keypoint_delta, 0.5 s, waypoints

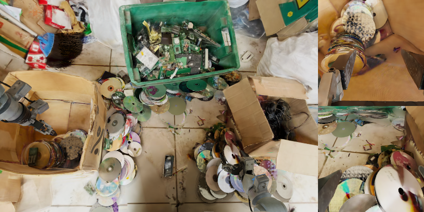R 413 947 166, -13 60 79, 98 -2 18, 101. L -356 830 216, 21 98 -7, 87 -22 -45, 61. Camera 1158, 8 92 38, 100 -9 0

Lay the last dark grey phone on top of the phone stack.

L406573415511501558485498505
